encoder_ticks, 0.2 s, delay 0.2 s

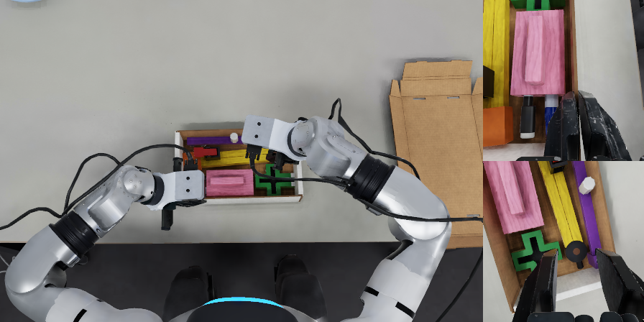R joints -85 -45 74 3 48 52 42, 333 -40 102, 19 37 -91, 98 -17 13, 30. L joints -41 68 -51 -15 -35 28 -52, 249 85 47, 5 -64 -77, -100 -5 -2, 2. Camera 60 6 938, 28 1 -96, 3 -100 0
1084,1535,2890,2083,2591,2644,2521,30,1578,2822,1473,1873,1655,2365,1462,2

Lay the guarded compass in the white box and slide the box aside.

1252,1399,2684,1851,2736,2851,2209,30,1578,2822,1473,1873,1655,2365,1461,0
